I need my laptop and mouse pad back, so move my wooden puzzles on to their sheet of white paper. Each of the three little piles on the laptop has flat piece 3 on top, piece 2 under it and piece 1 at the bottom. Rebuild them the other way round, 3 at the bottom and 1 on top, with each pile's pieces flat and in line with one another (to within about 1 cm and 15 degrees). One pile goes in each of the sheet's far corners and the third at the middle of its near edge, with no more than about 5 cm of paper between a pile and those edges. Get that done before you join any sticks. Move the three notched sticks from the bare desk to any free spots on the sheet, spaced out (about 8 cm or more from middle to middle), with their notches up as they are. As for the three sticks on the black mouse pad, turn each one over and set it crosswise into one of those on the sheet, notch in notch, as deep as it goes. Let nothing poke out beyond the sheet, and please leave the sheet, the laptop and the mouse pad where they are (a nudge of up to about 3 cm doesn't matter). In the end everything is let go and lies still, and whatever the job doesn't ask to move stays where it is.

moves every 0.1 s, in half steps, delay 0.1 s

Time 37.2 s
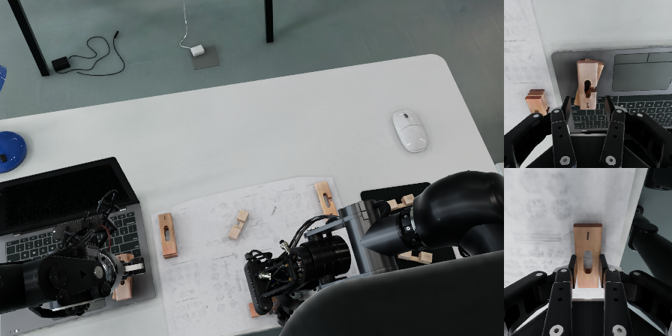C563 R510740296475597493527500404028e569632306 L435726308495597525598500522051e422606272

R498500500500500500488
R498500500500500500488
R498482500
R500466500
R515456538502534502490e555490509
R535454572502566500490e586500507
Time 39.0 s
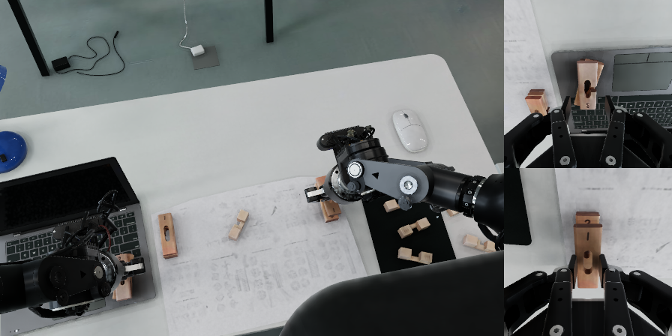C563 R541730352493597525403499476028e589635306 L435726308495597525598500522051e422606272

R499496506
R499496504
hold
hold
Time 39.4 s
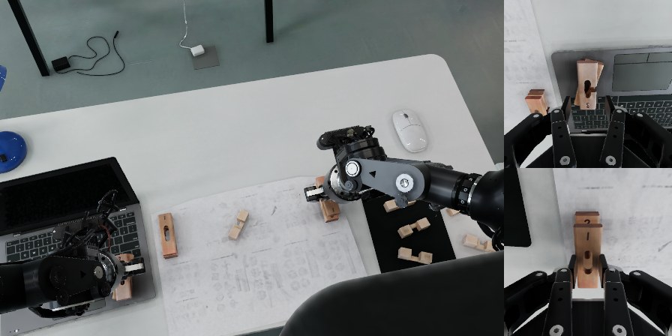C563 R541730352494597525403500476028e588634306 L435726308495597525598500522051e422606272

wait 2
R500512498 L500518502
R501524496500504500490 L500534502
R501528494 L500538498
R499522494e483496503 L503532496
R501512496500500500520e485486505 L500518498500500500464
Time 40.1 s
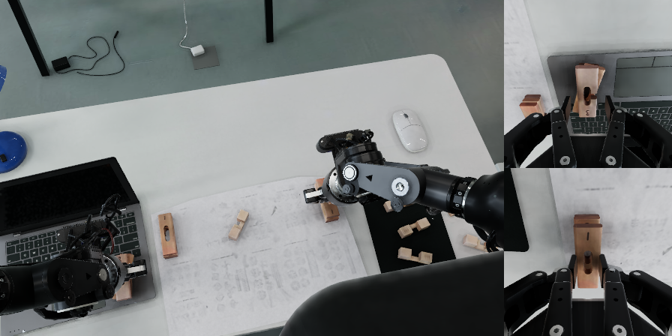C563 R541734352494597525402500478028e586636306 L435731309495597525598500522051e423610273

R499500504502498498520 L500506498500500500464
R498498502502500500515 L500502500502500500475
R498500500 L500500502500500500488
R506486499502498500500 L500502498500500500488
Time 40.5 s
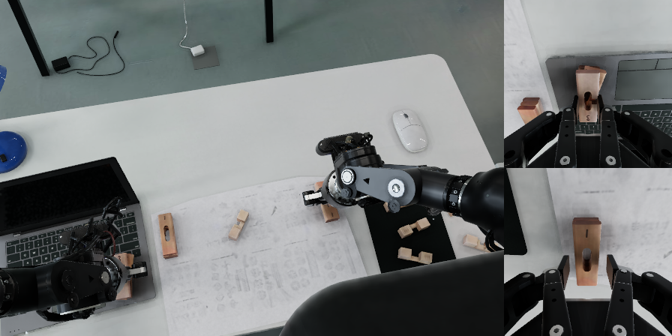C563 R541735352494596526402500478046e586634307 L435732309495597525598500522028e424611273

R514470501 L500502500500500500488
R560466506515496505540 L500484498
R601470506527492509540e604444488 L500468498
R644486496525494507527e618446472 L533464496500528500490
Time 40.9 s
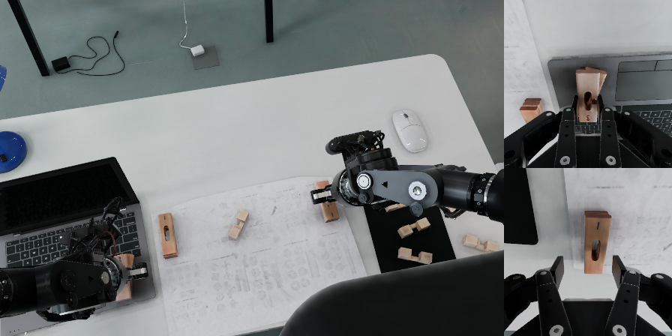C563 R547730352490594533403499474068e594629306 L436731308495597525598500521028e424610273

R649488501525494507508 L567472493502554500490
R649496499523494507500 L605482486500566500490
R655504492521496506500 L622488483500568500490
R654508494523496507500 L631494479500568500490
